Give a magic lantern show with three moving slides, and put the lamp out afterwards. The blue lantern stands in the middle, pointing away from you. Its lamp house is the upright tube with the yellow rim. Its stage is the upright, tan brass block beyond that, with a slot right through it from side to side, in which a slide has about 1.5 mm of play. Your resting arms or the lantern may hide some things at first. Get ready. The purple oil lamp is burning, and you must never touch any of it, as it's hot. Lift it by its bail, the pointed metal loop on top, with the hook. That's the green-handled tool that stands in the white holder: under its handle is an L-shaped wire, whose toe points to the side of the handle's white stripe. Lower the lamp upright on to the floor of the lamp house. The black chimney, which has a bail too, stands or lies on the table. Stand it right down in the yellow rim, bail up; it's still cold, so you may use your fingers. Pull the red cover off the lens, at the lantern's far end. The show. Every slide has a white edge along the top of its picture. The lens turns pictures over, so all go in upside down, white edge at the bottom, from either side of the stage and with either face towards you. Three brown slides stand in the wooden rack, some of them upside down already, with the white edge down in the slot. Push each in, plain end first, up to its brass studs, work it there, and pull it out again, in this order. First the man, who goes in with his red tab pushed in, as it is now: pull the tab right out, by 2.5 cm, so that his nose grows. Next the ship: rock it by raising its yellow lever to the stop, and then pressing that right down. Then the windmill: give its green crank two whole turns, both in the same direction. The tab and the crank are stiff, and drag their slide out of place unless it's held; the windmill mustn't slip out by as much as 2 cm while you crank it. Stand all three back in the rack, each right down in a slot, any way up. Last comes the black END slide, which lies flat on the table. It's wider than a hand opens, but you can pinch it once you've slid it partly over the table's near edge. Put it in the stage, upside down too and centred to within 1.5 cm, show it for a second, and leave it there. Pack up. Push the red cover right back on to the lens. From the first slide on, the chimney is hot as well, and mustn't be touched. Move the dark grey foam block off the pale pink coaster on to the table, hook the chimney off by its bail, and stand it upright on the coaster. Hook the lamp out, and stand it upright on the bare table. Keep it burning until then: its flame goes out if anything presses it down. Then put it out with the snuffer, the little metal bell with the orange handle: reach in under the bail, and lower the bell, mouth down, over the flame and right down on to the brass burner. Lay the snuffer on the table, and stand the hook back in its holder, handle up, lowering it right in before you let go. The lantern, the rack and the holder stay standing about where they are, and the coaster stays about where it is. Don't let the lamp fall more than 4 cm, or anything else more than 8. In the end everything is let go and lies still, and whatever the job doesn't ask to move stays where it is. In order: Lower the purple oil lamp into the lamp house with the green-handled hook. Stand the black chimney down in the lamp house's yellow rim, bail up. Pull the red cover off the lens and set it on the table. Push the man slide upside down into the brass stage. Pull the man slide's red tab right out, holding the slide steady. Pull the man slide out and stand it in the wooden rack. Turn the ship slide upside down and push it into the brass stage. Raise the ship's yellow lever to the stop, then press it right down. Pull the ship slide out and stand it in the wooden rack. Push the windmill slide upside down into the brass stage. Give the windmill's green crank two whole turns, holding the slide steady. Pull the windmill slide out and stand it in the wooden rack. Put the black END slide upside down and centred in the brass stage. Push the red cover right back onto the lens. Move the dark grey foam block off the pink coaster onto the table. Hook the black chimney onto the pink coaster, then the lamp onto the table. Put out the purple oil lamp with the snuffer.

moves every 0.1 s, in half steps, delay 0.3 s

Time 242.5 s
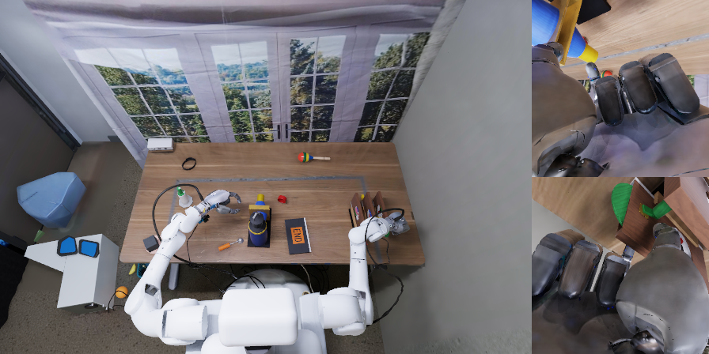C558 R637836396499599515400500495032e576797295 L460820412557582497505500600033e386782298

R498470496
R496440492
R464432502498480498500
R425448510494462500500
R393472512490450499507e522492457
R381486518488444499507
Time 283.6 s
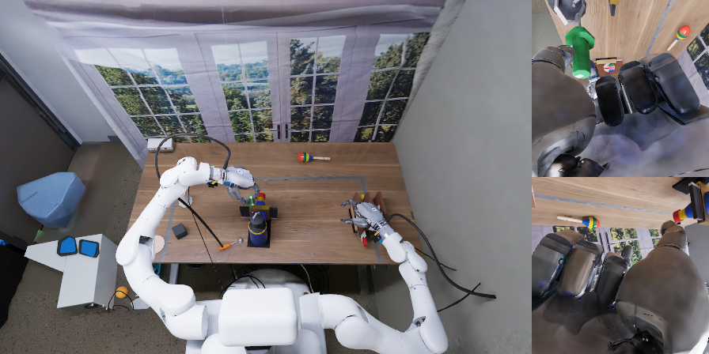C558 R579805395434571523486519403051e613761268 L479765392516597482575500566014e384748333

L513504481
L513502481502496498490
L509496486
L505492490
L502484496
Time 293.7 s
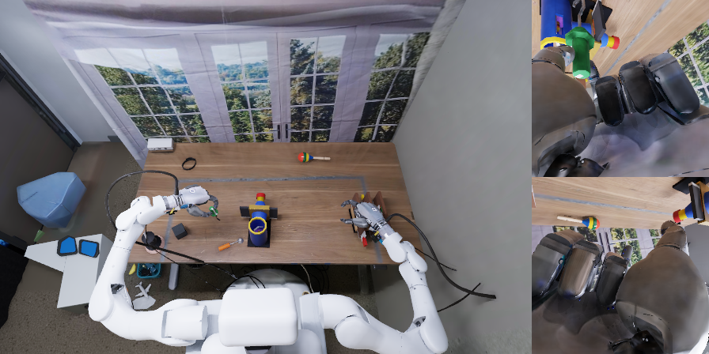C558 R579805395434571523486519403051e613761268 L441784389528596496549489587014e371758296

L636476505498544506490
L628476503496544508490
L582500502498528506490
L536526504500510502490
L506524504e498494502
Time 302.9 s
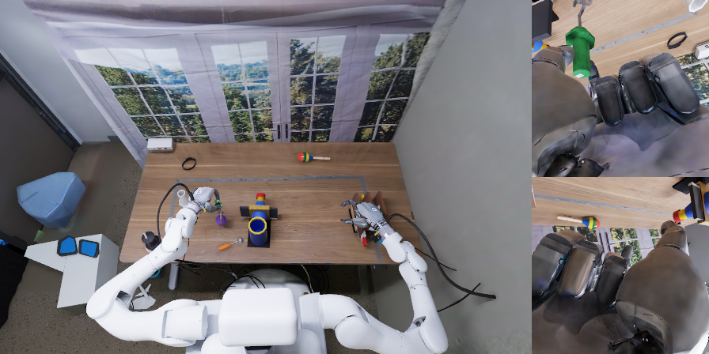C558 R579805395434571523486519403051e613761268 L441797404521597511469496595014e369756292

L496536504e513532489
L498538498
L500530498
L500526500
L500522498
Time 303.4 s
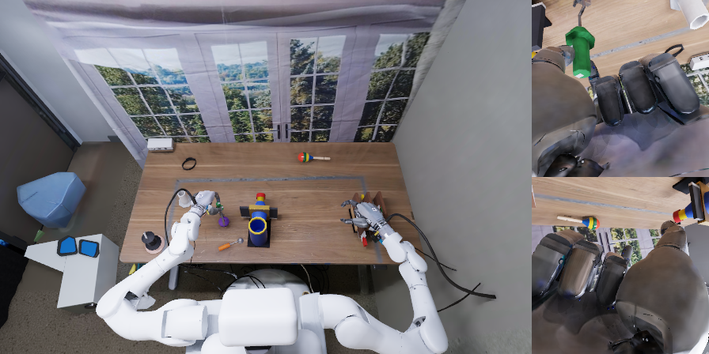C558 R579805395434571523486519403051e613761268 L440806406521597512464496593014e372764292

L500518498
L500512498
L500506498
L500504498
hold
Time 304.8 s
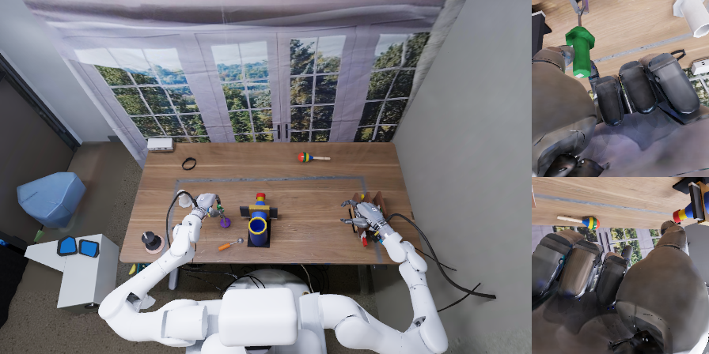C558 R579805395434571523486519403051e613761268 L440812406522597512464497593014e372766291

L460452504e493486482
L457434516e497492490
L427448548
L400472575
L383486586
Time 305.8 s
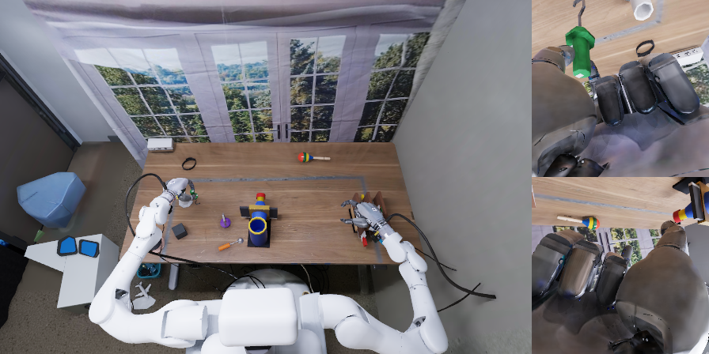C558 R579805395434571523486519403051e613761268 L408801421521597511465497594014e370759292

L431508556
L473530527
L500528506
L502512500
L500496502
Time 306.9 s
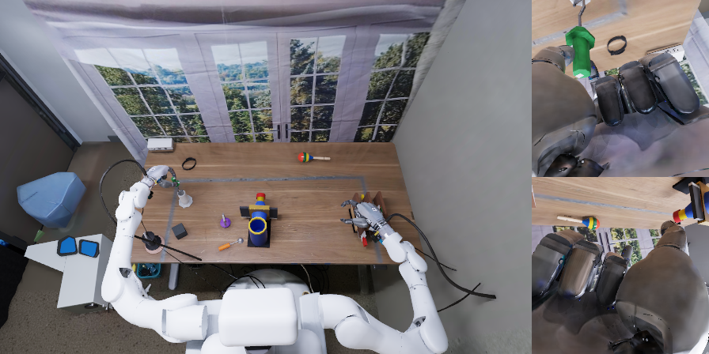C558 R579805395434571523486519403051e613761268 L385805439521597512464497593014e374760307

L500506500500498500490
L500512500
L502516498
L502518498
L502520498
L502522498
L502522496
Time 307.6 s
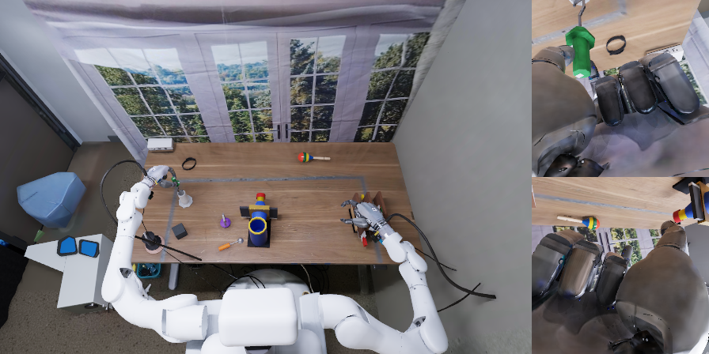C558 R579805395434571523486519403051e613761268 L385805439521597513463496593014e374761307

L500522496
L500516498
L500510498
L502504498
hold
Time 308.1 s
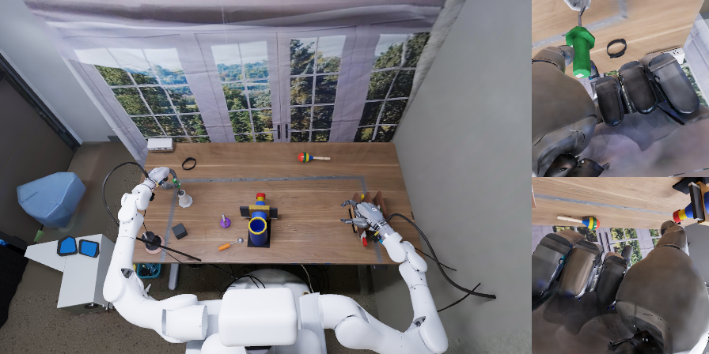C558 R579805395434571523486519403051e613761268 L385809439521597513463496593014e375762307

L502526498
L500552498
L502570496
L502572496
L502556496
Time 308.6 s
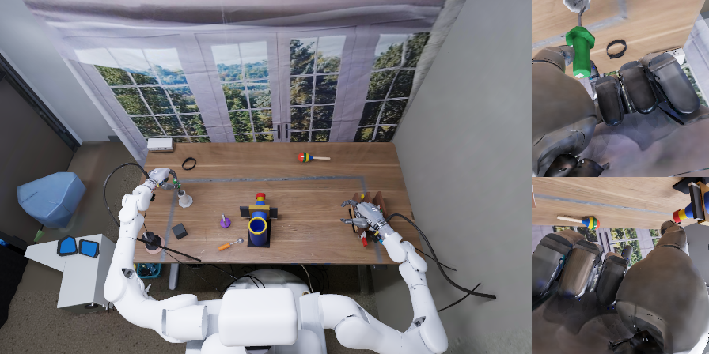C558 R579805395434571523486519403051e613761268 L385812439521597513463495593014e375763307

L502542498
L502530500
L500528500
L500516500
L500506500
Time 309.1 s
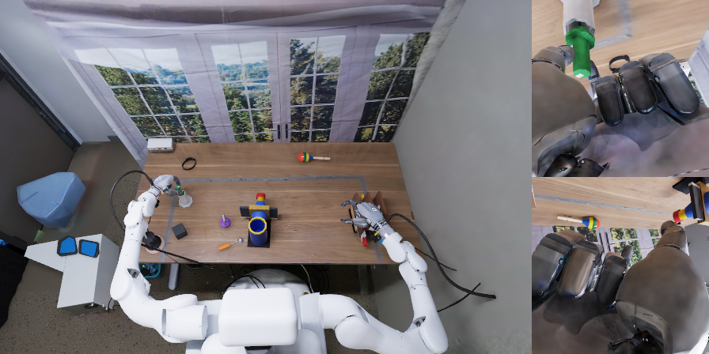C558 R579805395434571523486519403051e613761268 L385826439521597512463496593014e378767308

hold
hold
L502502500498500500531
L502502500498500500531
L500500498500500500521
L498498500
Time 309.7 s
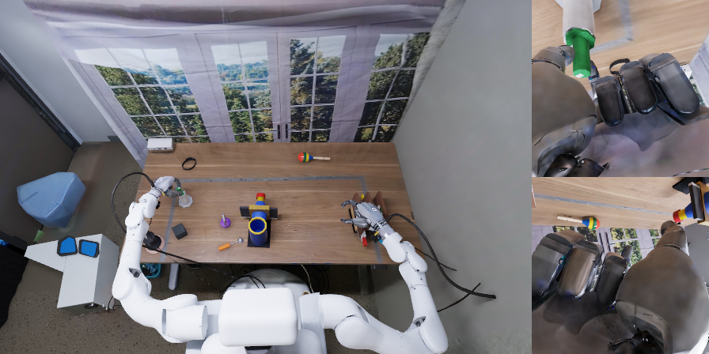C558 R579805395434571523486519403051e613761268 L385828439521597512463496593015e379768309

hold
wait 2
L494470498
L488440493
L505422478500500498500
L524424461500500496500
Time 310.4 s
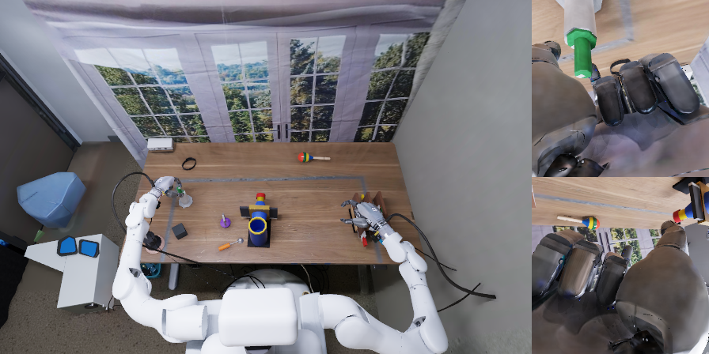C558 R579805395434571523486519403051e613761268 L385828439521597512463497593038e379768309

L556472431498502496500
L573518410498502496500
L584556396496502494500
L580568394496502496500
L576572396496502496505
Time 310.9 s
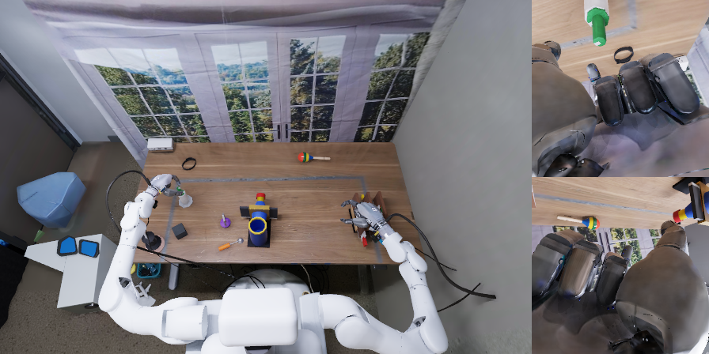C558 R579805395434571523486519403051e613761268 L389812432524596513462497592038e373763299

L575570398496502496505
L575568398
L577566398498500496500e514524423
L580562396e518524425
L580560394498500494500
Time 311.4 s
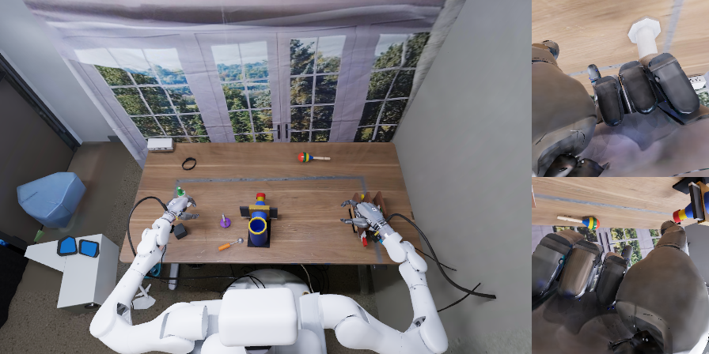C558 R579805395434571523486519403051e613761268 L410827407528595512462499593042e371764277

L575552400498500494500
L571550404
L564540417498500496500
L558534429
L532520458
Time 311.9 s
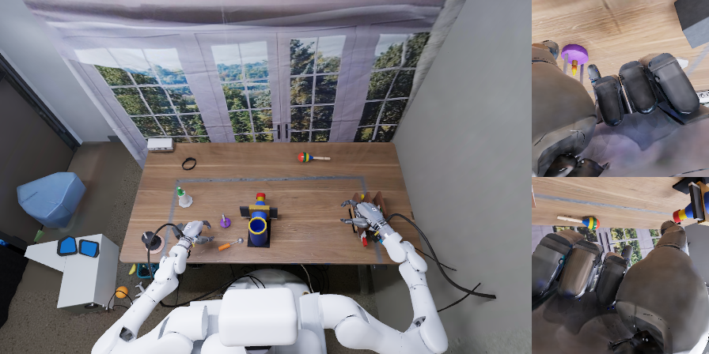C558 R579805395434571523486519403051e613761268 L427840384530594513462499592042e375769261

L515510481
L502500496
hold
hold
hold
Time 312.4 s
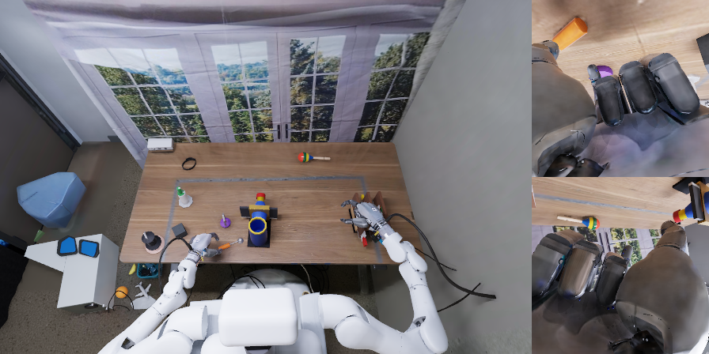C558 R579805395434571523486519403051e613761268 L435845373532594513462500592042e377770255

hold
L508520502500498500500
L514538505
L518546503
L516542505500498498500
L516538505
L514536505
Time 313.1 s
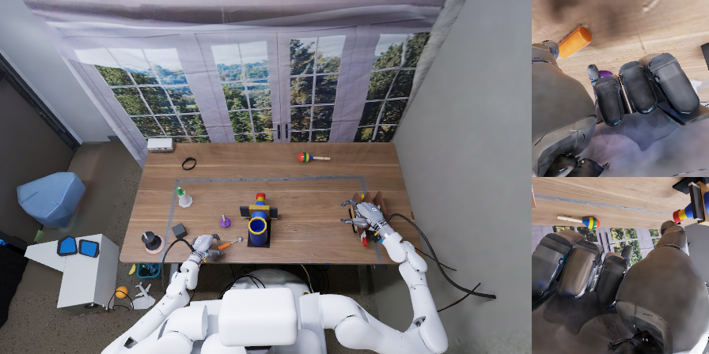C558 R579805395434571523486519403051e613761268 L437850373531594513461500592042e379772256

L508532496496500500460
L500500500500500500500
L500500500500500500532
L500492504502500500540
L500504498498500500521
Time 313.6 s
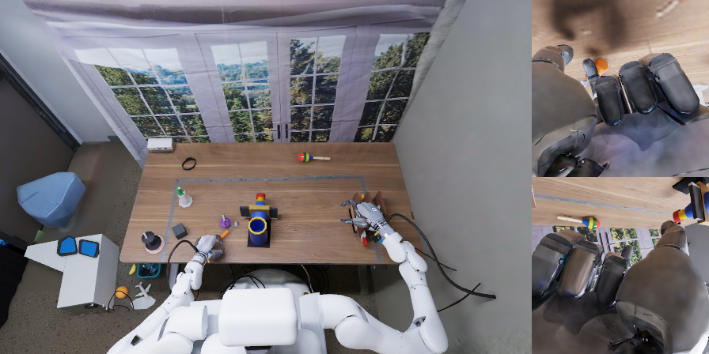C558 R579805395434571523486519403051e613761268 L439854375532594515460498592007e381777257

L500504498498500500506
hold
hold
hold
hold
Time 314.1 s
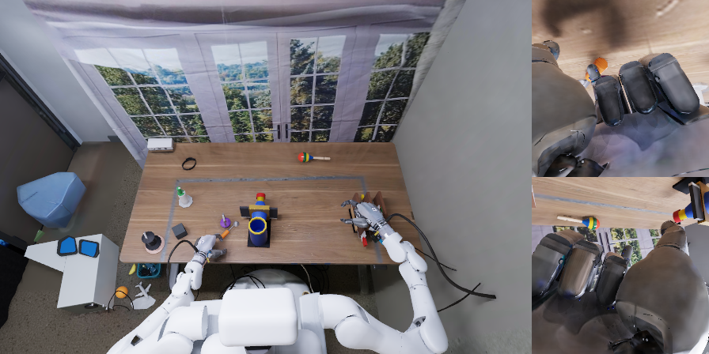C558 R579805395434571523486519403051e613761268 L439854376532593516460498592041e381777257

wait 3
L498478496500500500465
L497454490500500500465
L485458515504478496523
L476478543507456490537
L481494551507448486517
L489494554507450484500
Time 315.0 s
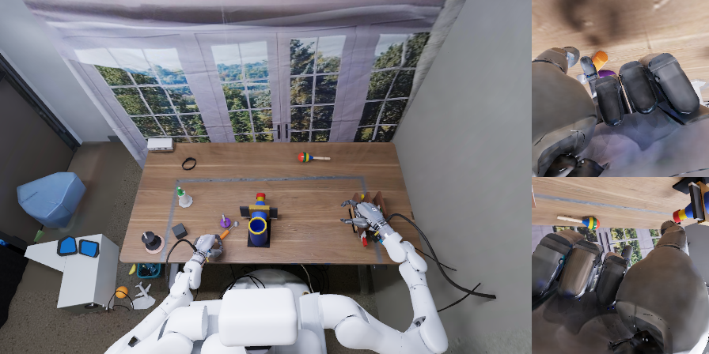C558 R579805395434571523486519403050e613761268 L438849376531593517457498590012e382776256

L500496534505472490500
L505496514502492496500
L500496504
hold
hold
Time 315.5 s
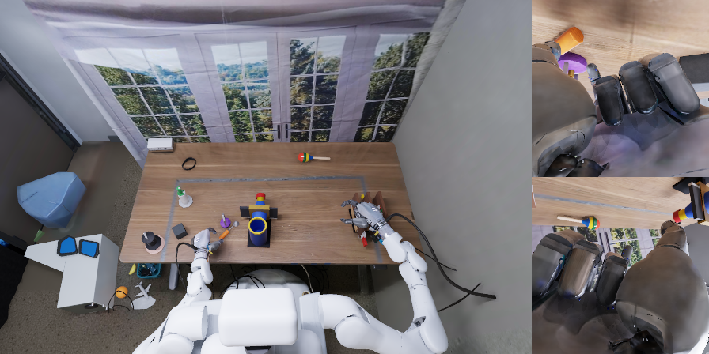C558 R579805395434571523486519403050e613761268 L434848385531590531429500571038e395789256

hold
L508512506500494500500
L515526511502490500500
L524534509500494498500
L520534509
L513526511
L511522511
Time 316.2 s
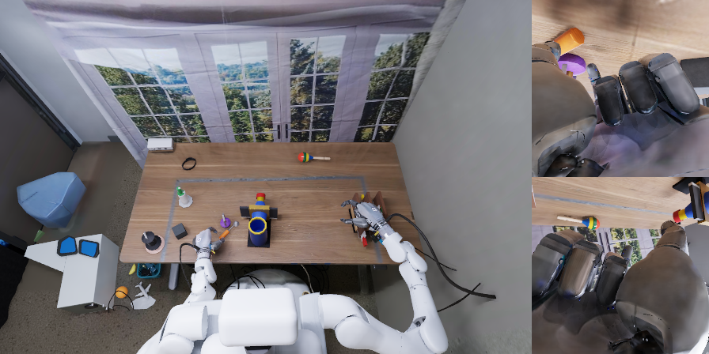C558 R579805395434571523486519403050e613761268 L435851387529590533426500567038e399792257

L508514506500498500460
L504506502500498500460
L504500500500500500488
L502500500500500500488
L502500500500500500488
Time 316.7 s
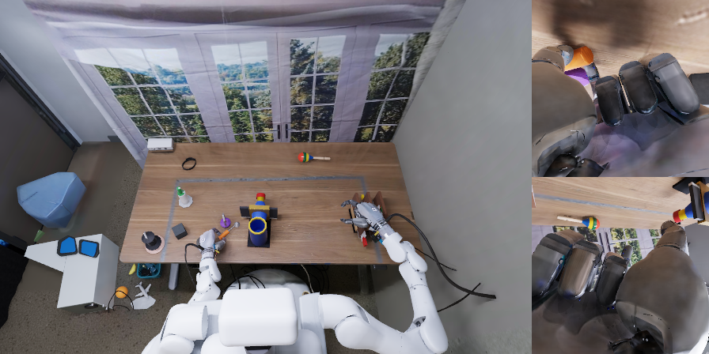C558 R579805395434571523486519403050e613761268 L437856388529590533425500566015e402795259

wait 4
L503476490
L503454480500502500490
L486442459498512502490
L465444442496520504490
L439448441496524508490
L427452444496526508490
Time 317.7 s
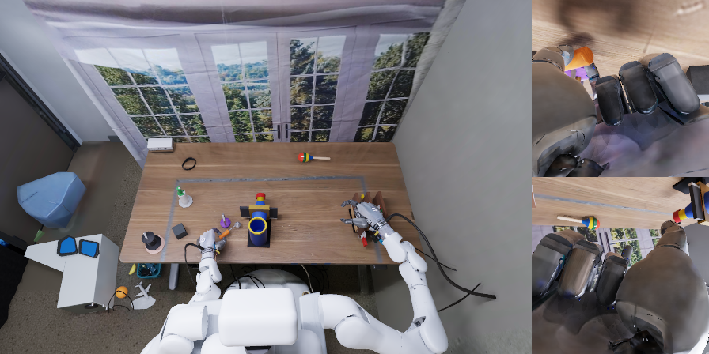C558 R579805395434571523486519403050e613761268 L438850386530590532426500568015e399792257

L405466475498528506490
L390478504500530506490
L378488530500528508490
L384490542500528506490
L411492561502526504490
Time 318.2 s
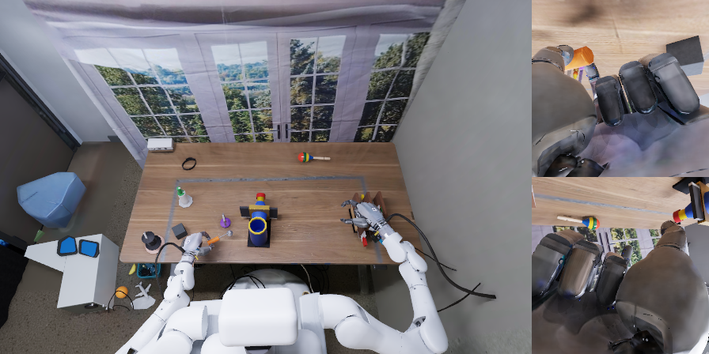C558 R579805395434571523486519403050e613761268 L425839376535591522445502583015e382772249

L430494580502524504490
L464496582502520502490
L484500577502516502490
L517502551502510500490
L534502530
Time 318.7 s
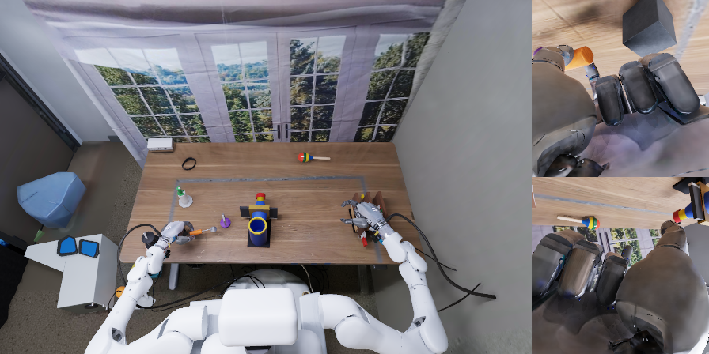C558 R579805395434571523486519403050e613761268 L404839388537592513466501594015e372764262

L527502511
L512500503
hold
hold
hold
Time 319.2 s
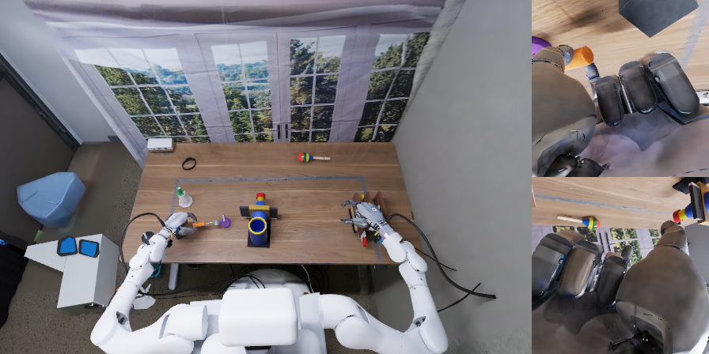C558 R579805395434571523486519403050e613761268 L407839397538592511472500596015e372767273

L512500505498490500490
L526500507496482498490
L540498504498490496490
L542500504
L536502508
L536500510
L524510507
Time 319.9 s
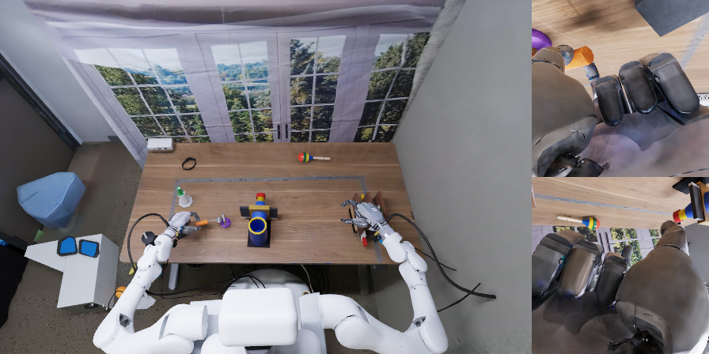C558 R579805395434571523486519403050e613761268 L412840399538592513464501593015e373769271

L512520503
L502526500
L500526500
L502524500
L502522500
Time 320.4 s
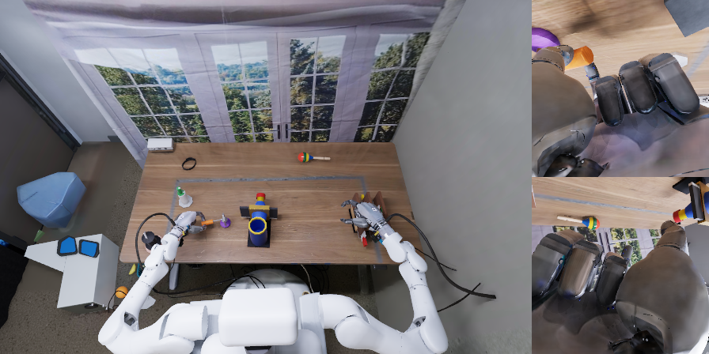C558 R579805395434571523486519403050e613761268 L417842400538592513464501593015e375772273

L502518500
L500516500
L500516500
L500516500
L500510500
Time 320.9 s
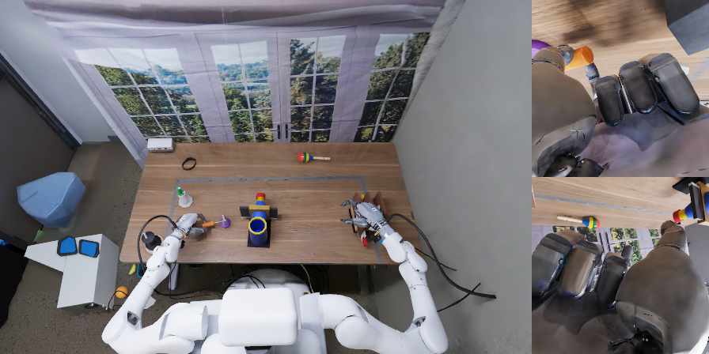C558 R579805395434571523486519403050e613761268 L417848400538592513464502593015e377774274

L500508498
L500504498
L500504498
L500504498
L500504498
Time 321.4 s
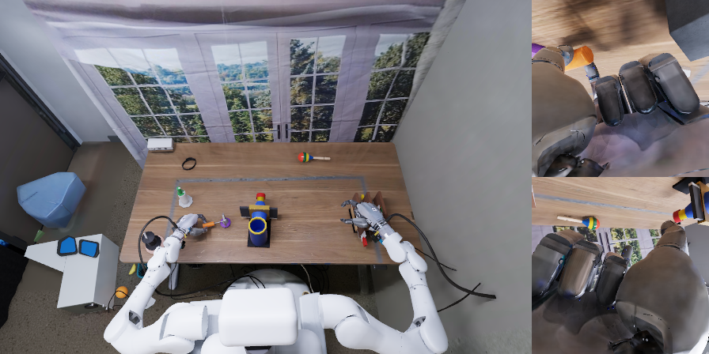C558 R579805395434571523486519403050e613761268 L417850400538591513464501593015e377775275

L500504498
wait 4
L500486498
L500472498
L490464499
L482464499
L464478494
L455490488
L447498473
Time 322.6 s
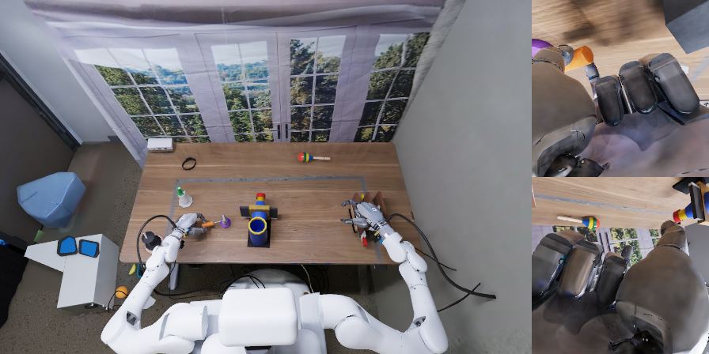C558 R579805395434571523486519403050e613761268 L416846400538592513464502593015e376773273

L450498461
L480514427500500498490
L505528398500500496490
L517546403
L508556426
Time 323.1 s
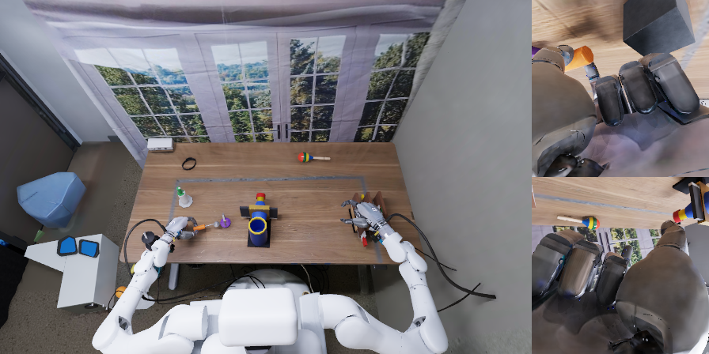C558 R579805395434571523486519403050e613761268 L407845393538591513464501593015e373768268

L502542466
L501532488
L502510504
L500500506
hold
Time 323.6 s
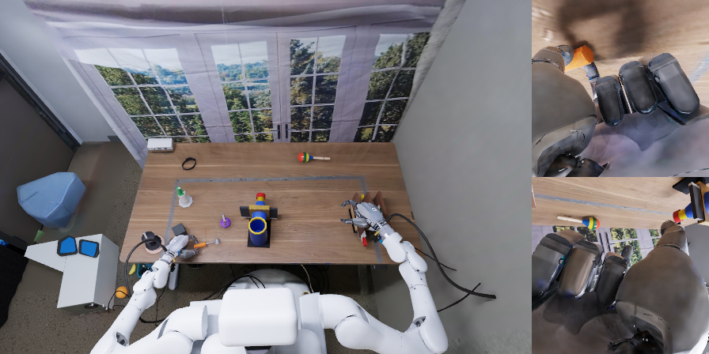C558 R579805395434571523486519403050e613761268 L408856376540591512465502594015e375767258

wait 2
L498500500500498498528
L498500500500498498528
L498500500500500500519
L502498502
hold
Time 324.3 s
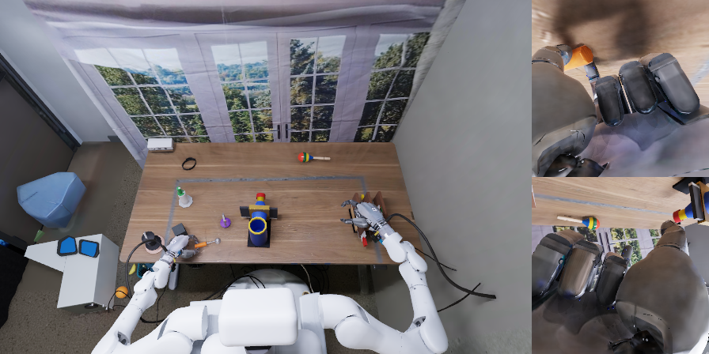C558 R579805395434571523486519403050e613761268 L408856376540591513465502594017e375768259

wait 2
L492468500
L484438497
L476424495
L474426493
L470428494
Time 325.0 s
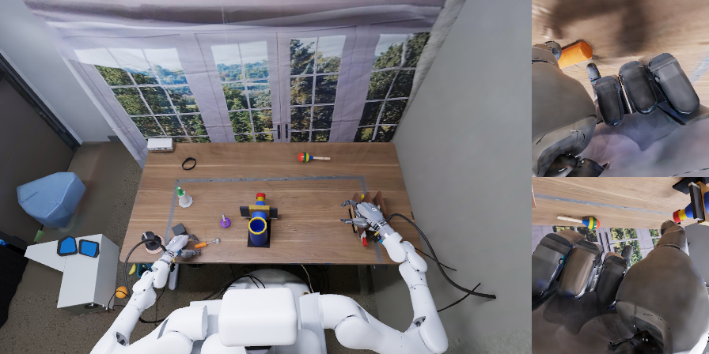C558 R579805395434571523486519403050e613761268 L408855376541590513465503593037e375767258

L468428496
L466428498
L466428498
L478454499
L490482499
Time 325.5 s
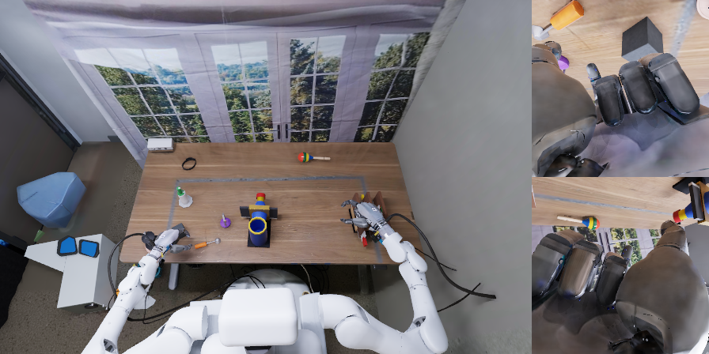C558 R579805395434571523486519403050e613761268 L401835375541591513465503594037e372757252

hold
hold
hold
hold
hold
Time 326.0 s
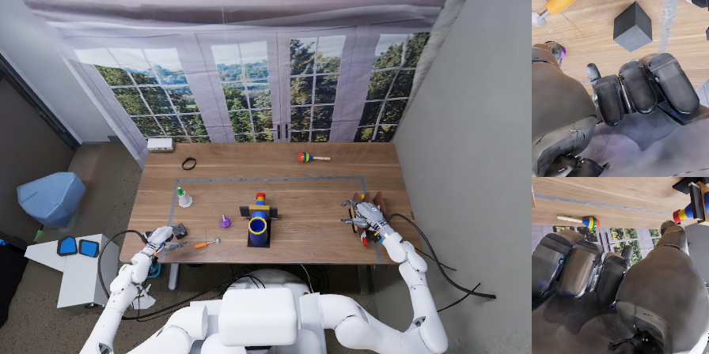C558 R579805395434571523486519403050e613761268 L398827375540591513465502594037e372754249

hold
hold
hold
hold
hold
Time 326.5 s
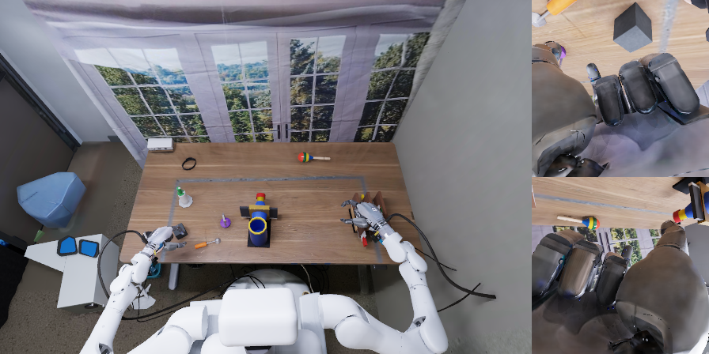C558 R579805395434571523486519403050e613761268 L398827375540591513465502593037e372754249

hold
hold
hold
hold
hold
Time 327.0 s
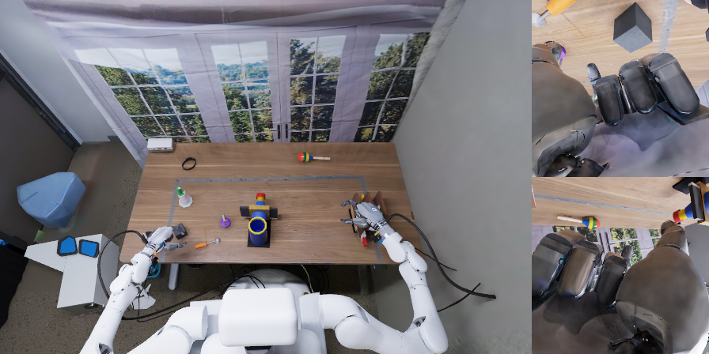C558 R579805395434571523486519403050e613761268 L398827375540591513465502593037e372754249

done
